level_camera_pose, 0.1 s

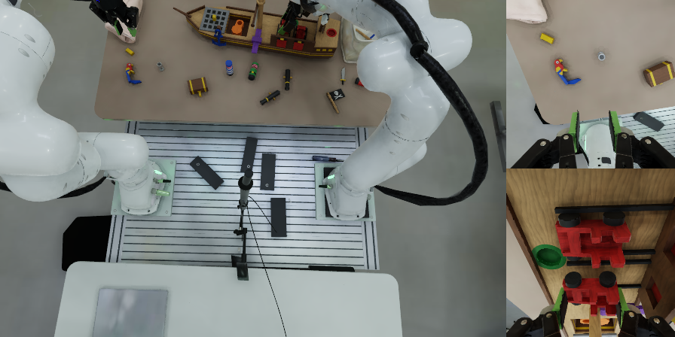R 130 921 813, -33 94 6, -19 0 -98, 59. L -389 751 639, 0 100 0, 98 0 -20, 38. Camera 1003, 1 97 25, 100 -1 0
R532730453467594506481500402059 L403688410500600500598500480038

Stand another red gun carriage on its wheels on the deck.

R532731453466594506481500402018
